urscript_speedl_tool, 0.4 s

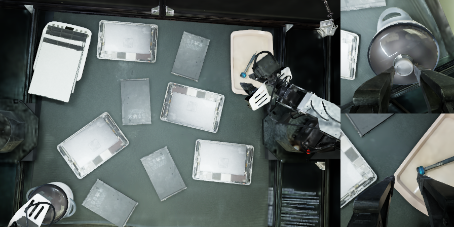R 286 748 156, -36 82 44, 77 0 64, 31. L -328 740 -223, 0 100 -1, -57 0 -82, 28. Camera 840, 6 100 7, 100 -6 0

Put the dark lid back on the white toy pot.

speedl(in_tool([0.000, 0.000, 0.000, 0.00, 0.00, 0.00]), a=5) # right
rq_move(128) # right
speedl(in_tool([0.001, 0.000, -0.002, 0.00, 0.00, 0.00]), a=5) # left
rq_move(255) # left
